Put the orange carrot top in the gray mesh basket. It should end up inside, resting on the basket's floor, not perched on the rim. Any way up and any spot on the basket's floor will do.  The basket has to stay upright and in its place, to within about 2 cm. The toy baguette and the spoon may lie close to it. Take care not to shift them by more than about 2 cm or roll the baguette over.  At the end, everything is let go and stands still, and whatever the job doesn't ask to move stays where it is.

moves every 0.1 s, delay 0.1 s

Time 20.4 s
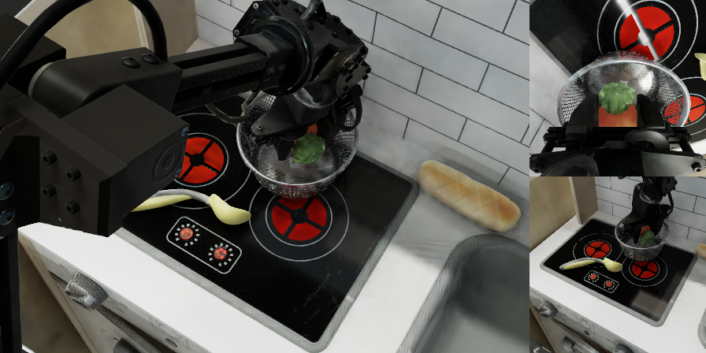C559 R507642344491598517410499457037

R499504499
R499503499
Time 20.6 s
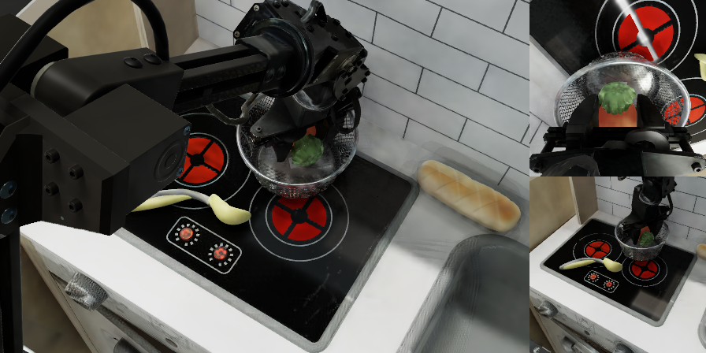C559 R507643344491598517410499457037

R499502499
hold
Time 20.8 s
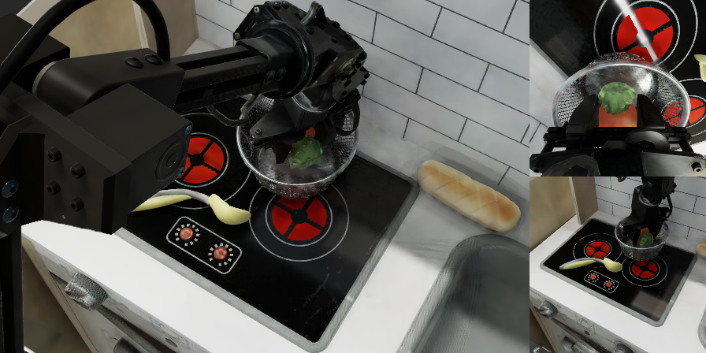C559 R507643344490598517410499457037

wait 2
R500500500499501501520
R500500500500501500520
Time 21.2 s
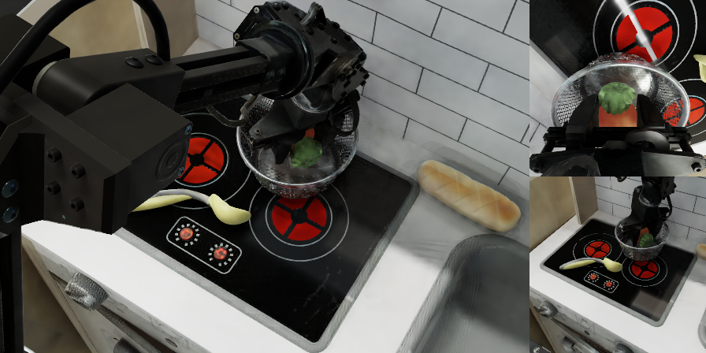C559 R507643344490598517410499457038

R500500500500500500517
hold
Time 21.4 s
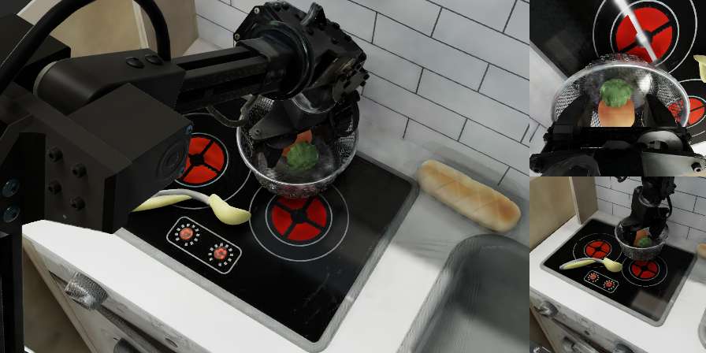C559 R507643344490598517410499457055

hold
hold
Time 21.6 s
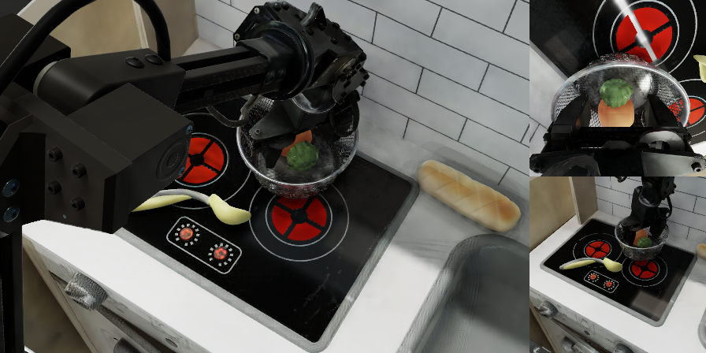C559 R507643344489598516410498457055

hold
R502486497
R505471494
R504462488
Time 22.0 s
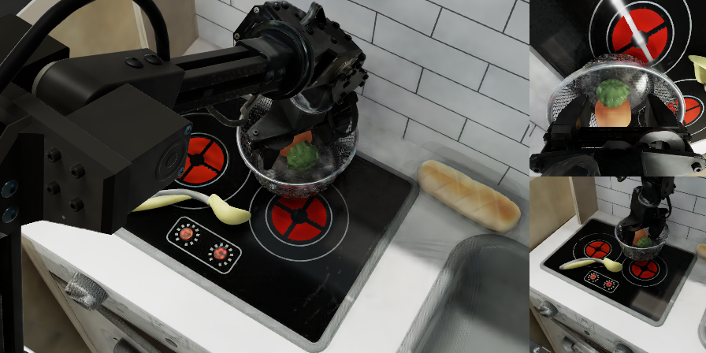C559 R505638342487598515411495455055

R504458485
R506473488
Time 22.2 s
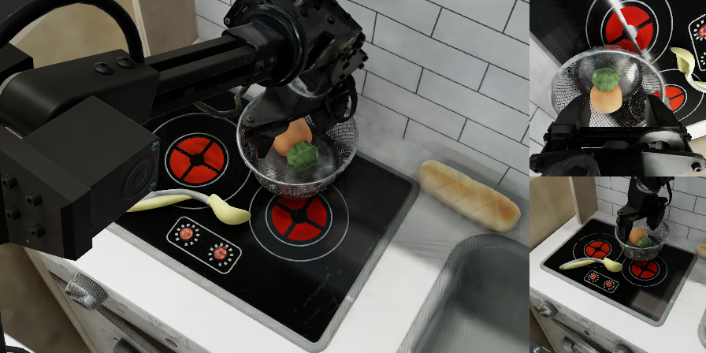C559 R505630341488598517411497454055

R506490494
R504498497
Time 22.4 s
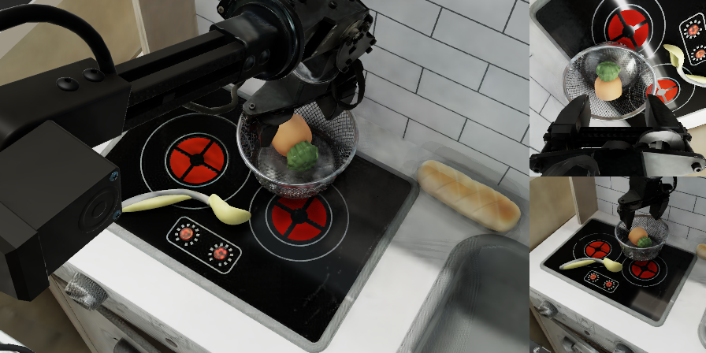C559 R506629340489598519411499455055

R504499497
R504500496
R504500496
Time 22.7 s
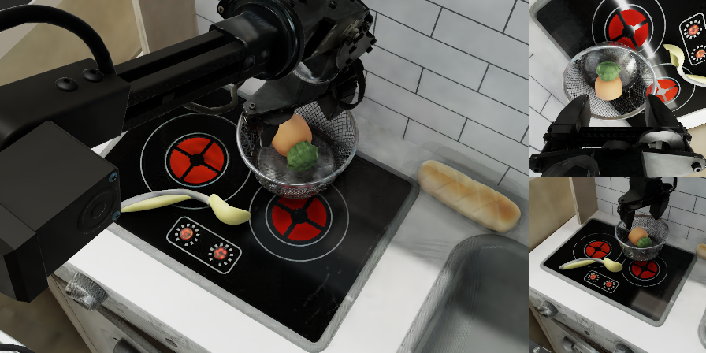C559 R506629340489598518411499455055

R503499498
R501500498
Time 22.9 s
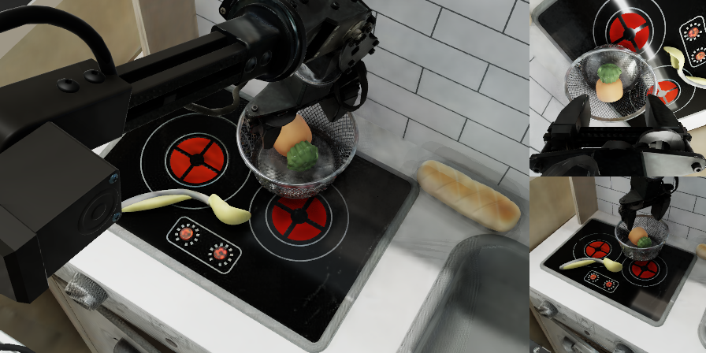C559 R507629340489598518411498455055

hold
hold
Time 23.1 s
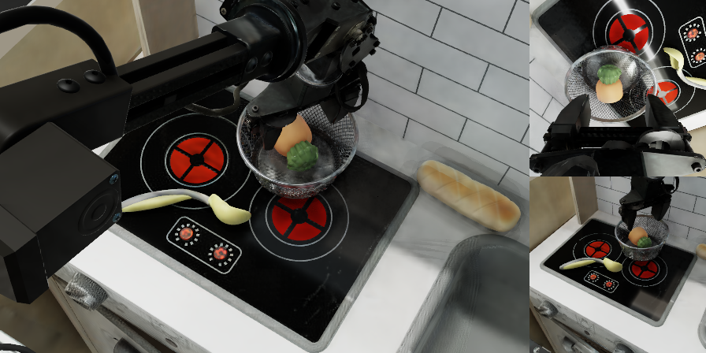C559 R507629340489598518411498455055

hold
hold
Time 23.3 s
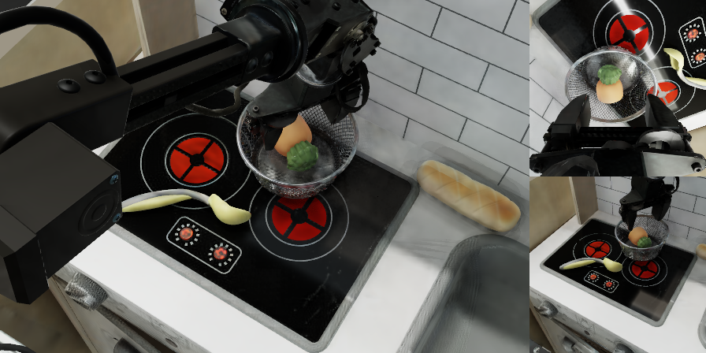C559 R507629340490598518410498455055

hold
hold
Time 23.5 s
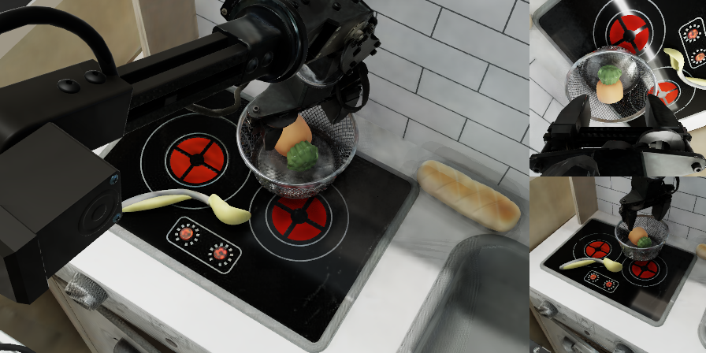C559 R507629340490598518410498455055

hold
hold
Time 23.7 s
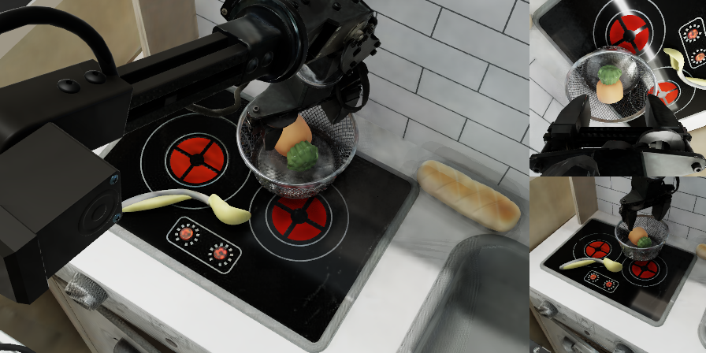C559 R507629340490598518410498455055

hold
hold
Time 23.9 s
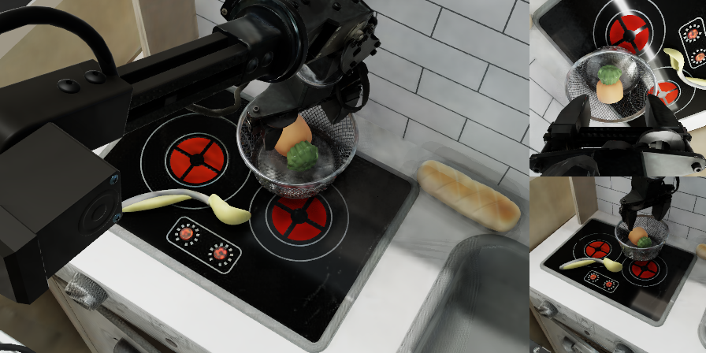C559 R507629340490598518410498455055

hold
hold
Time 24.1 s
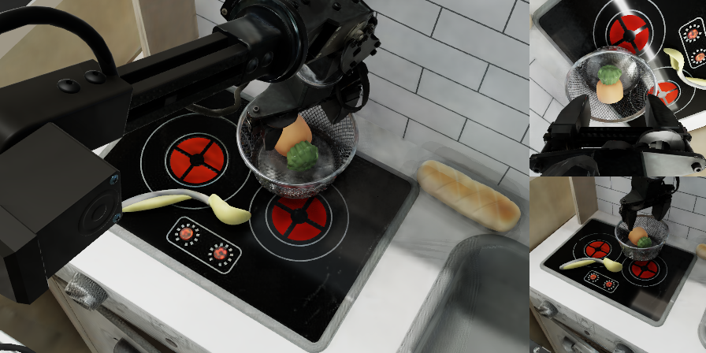C559 R507629340490598518410498455055

done
